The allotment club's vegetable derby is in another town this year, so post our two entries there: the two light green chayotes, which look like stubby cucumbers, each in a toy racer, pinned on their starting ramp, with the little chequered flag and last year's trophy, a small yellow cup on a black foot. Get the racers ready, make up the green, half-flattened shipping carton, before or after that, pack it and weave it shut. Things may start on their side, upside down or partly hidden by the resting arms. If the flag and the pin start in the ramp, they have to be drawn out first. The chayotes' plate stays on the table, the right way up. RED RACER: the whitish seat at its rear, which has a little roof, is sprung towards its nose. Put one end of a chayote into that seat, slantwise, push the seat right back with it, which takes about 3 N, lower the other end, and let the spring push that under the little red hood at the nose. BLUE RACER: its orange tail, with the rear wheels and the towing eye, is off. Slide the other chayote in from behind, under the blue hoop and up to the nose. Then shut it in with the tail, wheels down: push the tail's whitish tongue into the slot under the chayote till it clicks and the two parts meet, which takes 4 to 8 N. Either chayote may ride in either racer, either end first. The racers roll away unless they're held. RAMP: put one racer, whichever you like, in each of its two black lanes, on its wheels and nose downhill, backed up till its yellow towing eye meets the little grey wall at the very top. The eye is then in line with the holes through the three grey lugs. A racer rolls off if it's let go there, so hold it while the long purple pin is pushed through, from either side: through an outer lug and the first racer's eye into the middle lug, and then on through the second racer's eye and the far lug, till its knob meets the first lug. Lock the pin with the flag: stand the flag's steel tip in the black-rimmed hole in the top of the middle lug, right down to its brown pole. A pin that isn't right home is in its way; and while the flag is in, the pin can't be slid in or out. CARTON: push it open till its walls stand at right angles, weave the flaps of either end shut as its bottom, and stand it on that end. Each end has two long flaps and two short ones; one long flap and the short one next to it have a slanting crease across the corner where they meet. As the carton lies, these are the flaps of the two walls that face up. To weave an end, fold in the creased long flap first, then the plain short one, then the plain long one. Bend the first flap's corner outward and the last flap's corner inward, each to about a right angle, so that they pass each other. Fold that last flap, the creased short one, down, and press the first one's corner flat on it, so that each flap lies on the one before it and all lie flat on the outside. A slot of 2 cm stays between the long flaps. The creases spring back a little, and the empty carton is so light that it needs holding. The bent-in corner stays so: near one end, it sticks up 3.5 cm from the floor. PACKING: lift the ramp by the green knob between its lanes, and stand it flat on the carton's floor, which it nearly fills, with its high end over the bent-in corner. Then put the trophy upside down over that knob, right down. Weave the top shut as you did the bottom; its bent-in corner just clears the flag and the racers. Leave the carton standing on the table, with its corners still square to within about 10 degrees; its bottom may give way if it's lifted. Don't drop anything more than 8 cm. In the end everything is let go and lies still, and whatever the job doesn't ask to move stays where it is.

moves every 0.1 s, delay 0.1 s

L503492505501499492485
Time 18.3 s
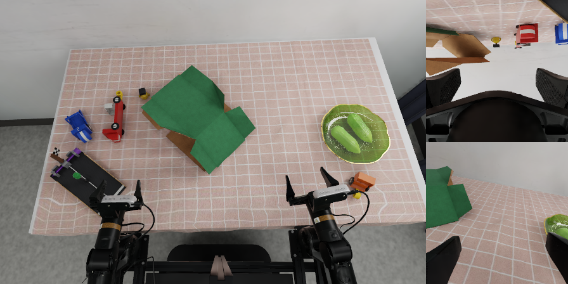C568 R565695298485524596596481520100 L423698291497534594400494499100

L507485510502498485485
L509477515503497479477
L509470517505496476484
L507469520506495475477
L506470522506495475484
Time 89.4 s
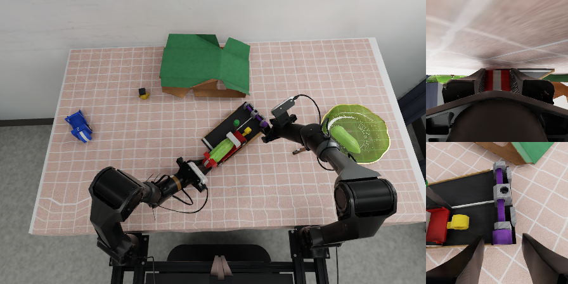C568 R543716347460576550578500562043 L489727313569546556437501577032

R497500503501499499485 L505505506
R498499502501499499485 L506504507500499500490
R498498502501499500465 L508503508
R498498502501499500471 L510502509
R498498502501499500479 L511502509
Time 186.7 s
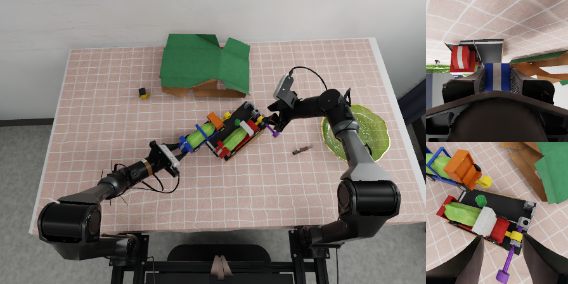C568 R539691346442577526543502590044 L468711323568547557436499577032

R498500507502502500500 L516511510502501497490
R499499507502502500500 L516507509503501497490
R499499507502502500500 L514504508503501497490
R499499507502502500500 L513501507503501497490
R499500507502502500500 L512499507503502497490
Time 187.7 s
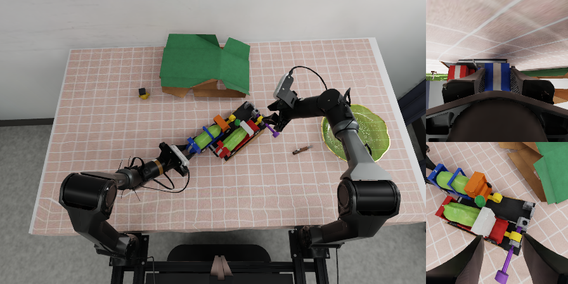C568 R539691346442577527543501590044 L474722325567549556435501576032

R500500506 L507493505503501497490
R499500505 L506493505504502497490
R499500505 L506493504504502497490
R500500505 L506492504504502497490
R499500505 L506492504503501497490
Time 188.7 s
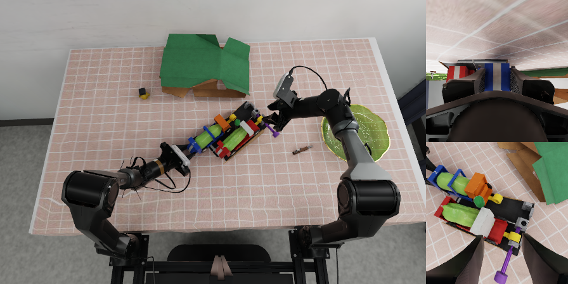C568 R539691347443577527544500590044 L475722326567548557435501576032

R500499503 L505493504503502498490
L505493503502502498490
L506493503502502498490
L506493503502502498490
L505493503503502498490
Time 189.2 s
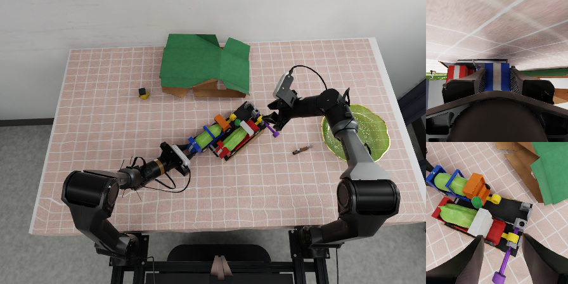C568 R539691347443577528544500590044 L475722326567548557435501576032

L505494503503502498490
L505494503503502498490
L505493503503502498490
L505493503503502498490
L505494503503502498490
L505494503503502498490
L505493503503502498490
L505493503502502498490
L505494503502502498490
R509511493500508501500 L508497500503501498490
R518521487501515501500 L510500497503500499490
R516519487501513501500 L509500497503500499490
R521519487502515501500 L508500497502500498490
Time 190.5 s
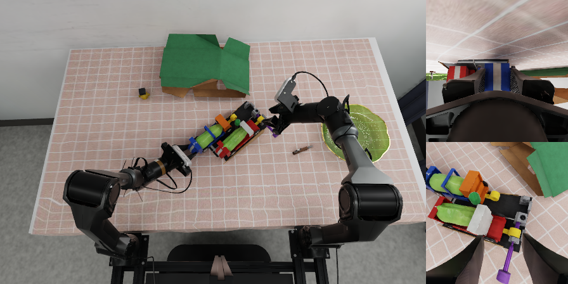C568 R541696345445576533553501585044 L476723325566548557435499576032

R524520485503517501500 L508500498502501497490
R520517487502514500500 L508499498502501497490
R521518487502514500500 L508498499502501498490
R522519485502515500500 L507498500502501498490
R517515488502511500500 L507500501502502498490
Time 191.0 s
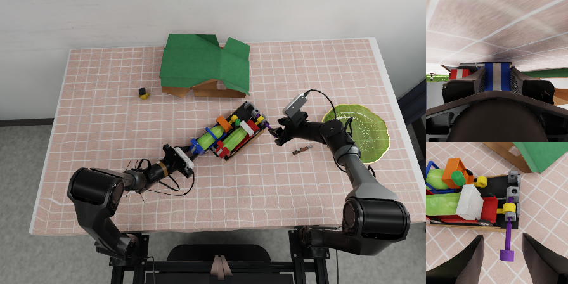C568 R548704340452575545570501572044 L477724325566547558434499575032

R510507493502506500500 L507502501502502498490
R505501497 L507504502502502498490
R503499497 L508506502
R502500496 L509507503
R501500495 L509508504
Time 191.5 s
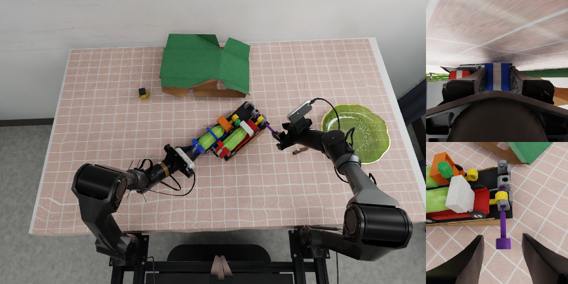C568 R551706338455574550576501566044 L478725326567545559434499575032

R501500495 L511506506
R502500495 L513505507500501500490
R502501496 L514504508
R501501496 L515503509
R501501496 L516502509
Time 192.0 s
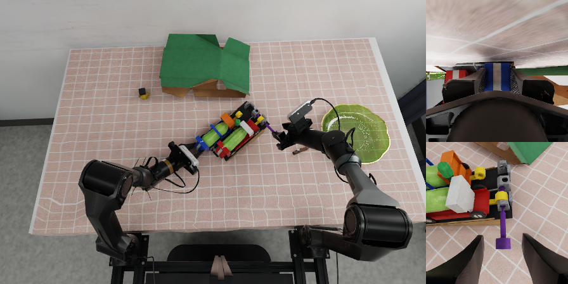C568 R551706338455574551576501566044 L482725329567543560434498575032

R501501495 L516502510
R501501495 L516502509
R501501496 L515502508
R501500496 L511503505
R501500496 L510504505
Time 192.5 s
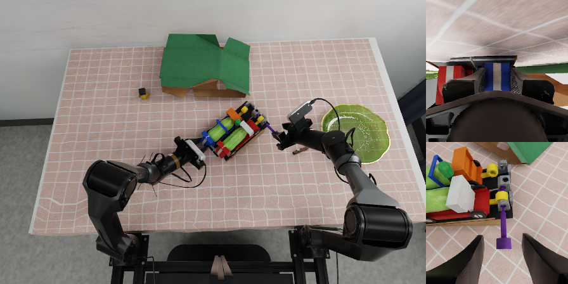C568 R551706338455574551576501566044 L487724333567543560434498575032

R501501496 L510504505
R501501496 L511503506498501499490
R501500496 L511502506
R501500496 L511502506
R501500496 L509501505
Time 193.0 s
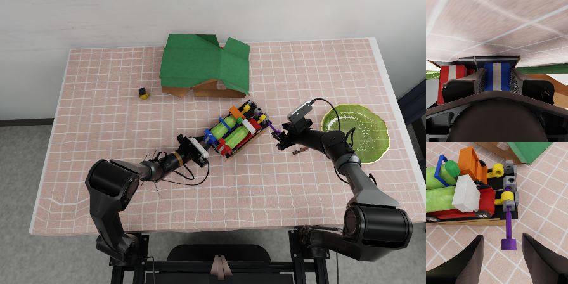C568 R551706338455574551576501565044 L489724335567544560434498576032

R501500496 L508501504
R501500496 L507501503
R501501496 L506502502
R501501497 L505502502
R501501498 L505502501
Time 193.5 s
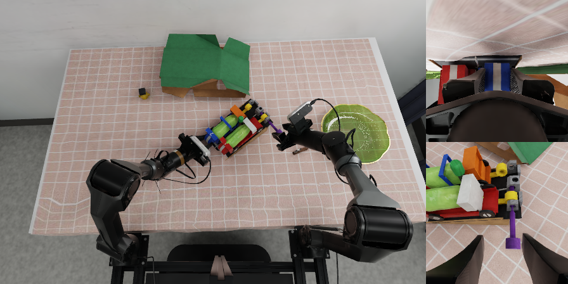C568 R551706338456574551575500566044 L490723336567544559434498576032

L505502501
L505502501
L505502501
L505502501
L504502501
L503501500
L502501499
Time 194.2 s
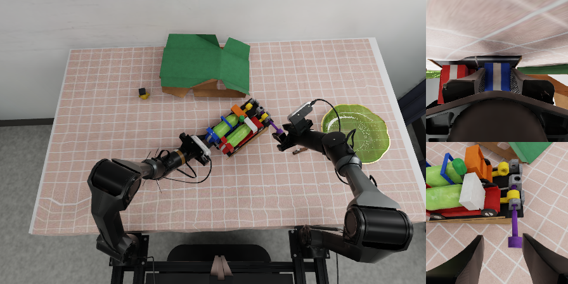C568 R552706337456574551575500566044 L491724336568544559434499576032

L502501499
L502501499
L502501499
L501501499
L501501499
L501501499
L501501499
L501501499
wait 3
L499502498502501499490
L497502496503501497490
L496503495504502496490
L494502494505502495490
L494500495505504497490
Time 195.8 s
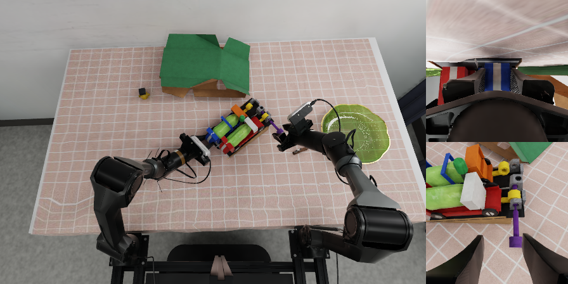C568 R552706337456574551575500566044 L491725336569541559435501576032

L494499495504505499490
L495499495503505500490
L496499495502503501490
L497499496
L497499497500501502490
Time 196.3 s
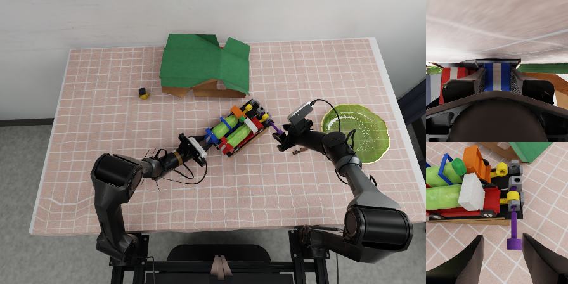C568 R552706337456574551575500566044 L490725336572538558438500578032

L498499497499501504490
L498499498498500505490
L499499498498501505490
L498500498499501503490
L498501497
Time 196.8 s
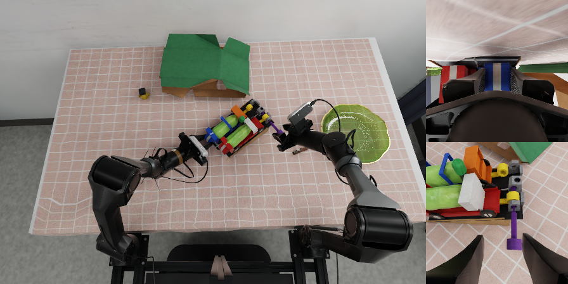C568 R552706337456574551575500566044 L491724336571540557438499578032

L497502496
L497502496
L497502496
L497502496
L497502496
L497502497
L497502497
L498502497
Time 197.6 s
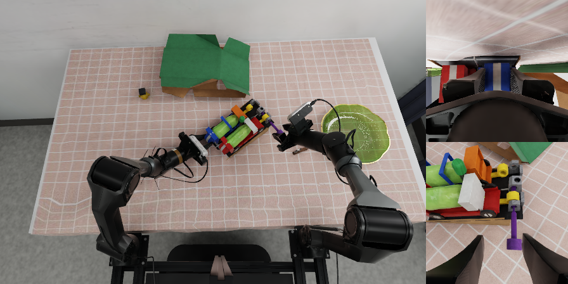C568 R552706337456574551575500566044 L490724336571541557438499579032

L499502497
L499502497
L499502497
L499502497
L499502497
L499502498
L499502499
L499502499
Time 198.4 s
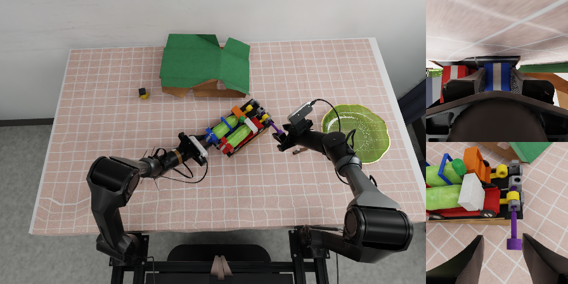C568 R552706337456574551575500566044 L490724336571541557439498579032

L499502499
L499502499
L499502499
L499502499
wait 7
R506503499500502500500
R512506499500505500500 L500501500501501499490
R516507499501506501500 L500501501
R517507500502507502500 L501501502501502499490
R512503501502505501500 L503500502501502500490
R506500501501503501500 L505499503500502501490
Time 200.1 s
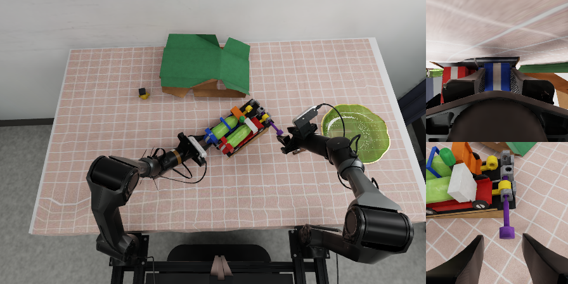C568 R557709336458574553579500562044 L490724336572541556439498579032

R501499502 L508498505499501502490
L510496508499501502490
L511496509
L510497508500500503490
L509498507
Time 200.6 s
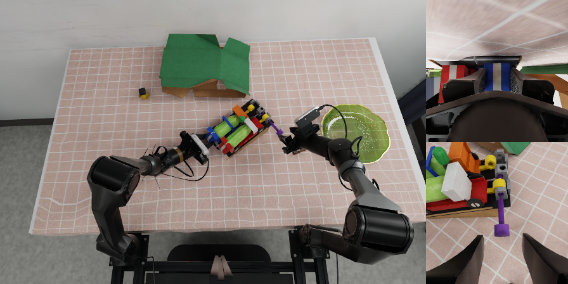C568 R558709336460573555580499560044 L492724337572543555440500580032

L509498507
L509499507
L507499505
L506500505
L506500505
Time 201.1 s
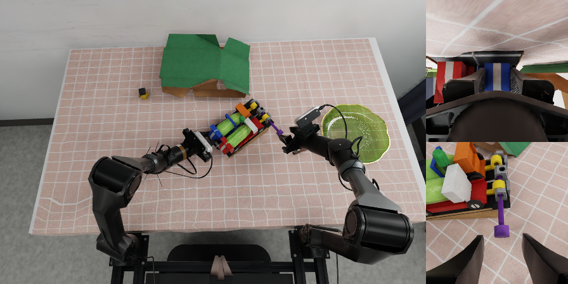C568 R558709337460573555580500560044 L494723339572543555440499580032

L506500504
L504501503
L503501502
L503501502
L503501502
L503501502
L503501502
L503502502
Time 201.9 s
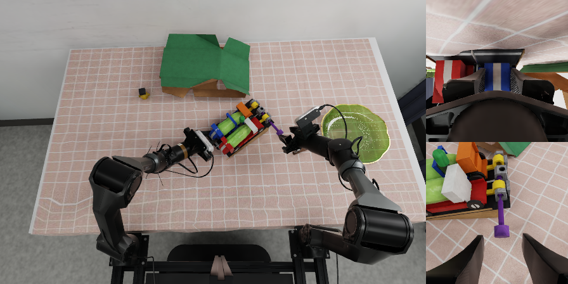C568 R558709337460573555580500560044 L495722339572543555440499580032

L502502501
L501502501
L501502501
R498509502498501498500 L501501501
R496518505496501497500 L501501501
R494522508496501497500 L501502501
R494520511498502498500 L501502501
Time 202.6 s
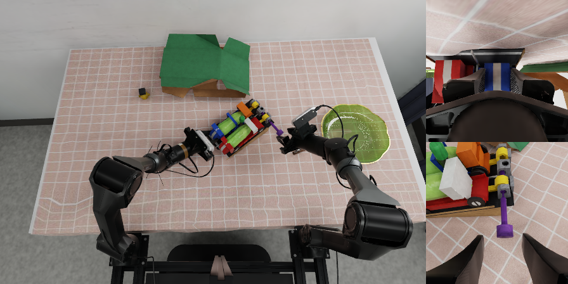C568 R556713337460576552580500560044 L495722339571544555440499580032

R496510509500502499483 L501501501
R498502506501501500483 L501501501
R500498503501500500466 L501502501
R500498503501500500473 L501502501
R500498502501500500480 L501501501
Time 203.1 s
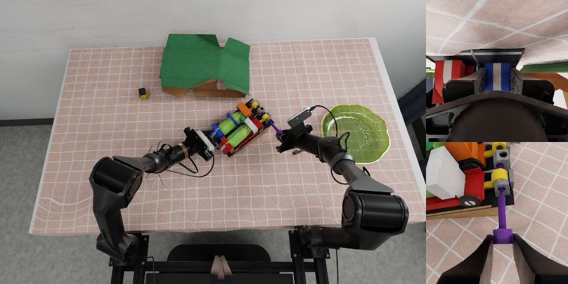C568 R555717339463577552581500559021 L495722339571544555440499580032

R500498502501500500480 L501501501
R500498502500500500480 L501502501
R500498501 L501501501
R500498501
R498497504 L501502501
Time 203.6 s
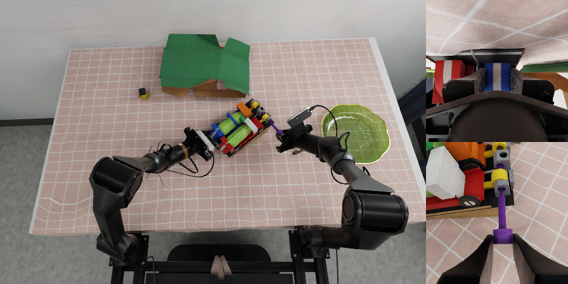C568 R555717339463577552581499559021 L495722340571544555440499580032

R497497506 L501501501
R497497508 L501501501
R496497508 L501502501
R496497508 L501502501
R496497509
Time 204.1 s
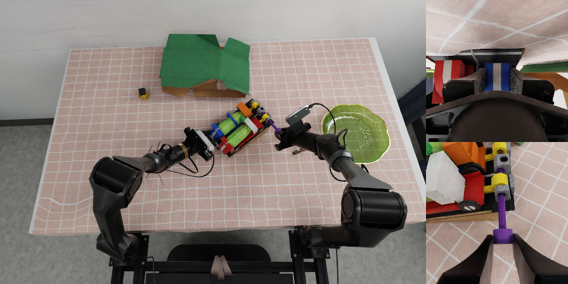C568 R554717341462577551581500559021 L495722340571544555440499580032

R496497509 L501501501
R496497509 L501502501
R496497509 L501501500
R495497509
R494497512
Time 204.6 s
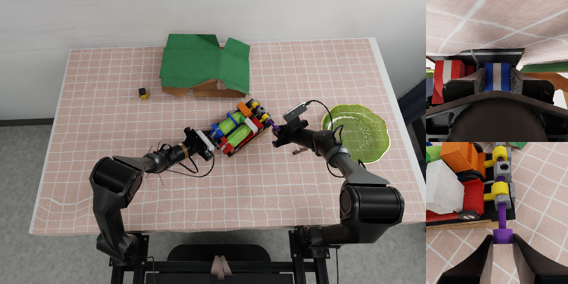C568 R552717344462577551581500559021 L495722340571544555440498580032

R492497513
R495497510
R495497509
R495498509
R494497510
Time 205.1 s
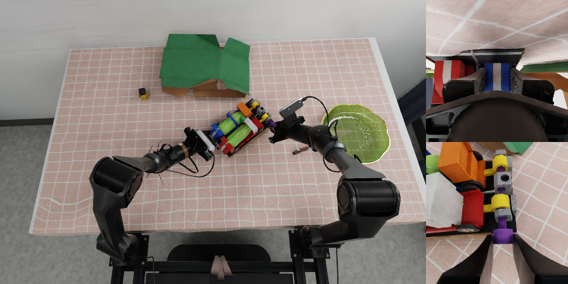C568 R550717347462577551581500559021 L496722340571544555440498580032

R495498507
R495497506
R494497507
R493497509
R494497507
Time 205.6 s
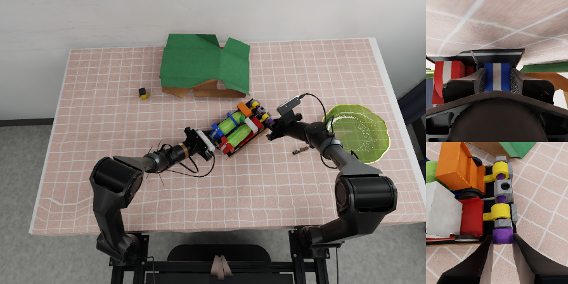C568 R548717350462577551581500559021 L496722340571544555440498580032

R496498505
R496498504
R496498504
R496498504
R496498504
R496498503
R496498503
R496498504
R496498503
R496498503
R498498502501500501514 L500501500
R500499501500501500514
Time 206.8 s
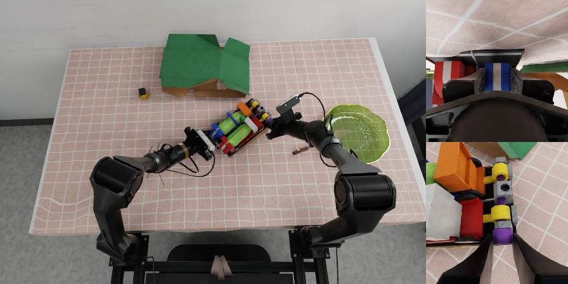C568 R548717351463577551581500559022 L496722340571544555440498580032

R500500500500501500511 L500501500500500500514
L500501500500500499512
L500501500500500499509
L499493504501498497500
L499491505501498496500
